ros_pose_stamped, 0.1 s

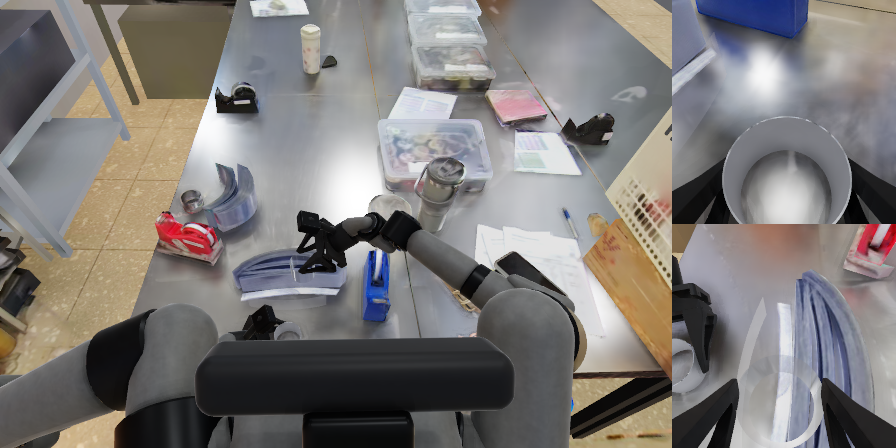R 428 73 131, -11 78 -62, 99 14 0, 52. L 294 101 22, 32 -84 -43, -93 -36 2, 61. Camera -82 19 851, 65 -2 -76, -1 -100 2
right_pose: {position: {x: 0.4283, y: 0.0731, z: 0.1309}, orientation: {x: -0.592, y: -0.677, z: -0.286, w: 0.330}}
right_gripper: {position: 0.0525}
left_pose: {position: {x: 0.2936, y: 0.1009, z: 0.0225}, orientation: {x: 0.702, y: -0.473, z: 0.436, w: 0.307}}
left_gripper: {position: 0.0608}

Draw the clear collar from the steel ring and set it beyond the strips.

right_pose: {position: {x: 0.4464, y: 0.0724, z: 0.1318}, orientation: {x: -0.604, y: -0.667, z: -0.293, w: 0.324}}
right_gripper: {position: 0.0410}
left_pose: {position: {x: 0.3050, y: 0.1093, z: 0.0410}, orientation: {x: 0.701, y: -0.458, z: 0.456, w: 0.302}}
left_gripper: {position: 0.0199}
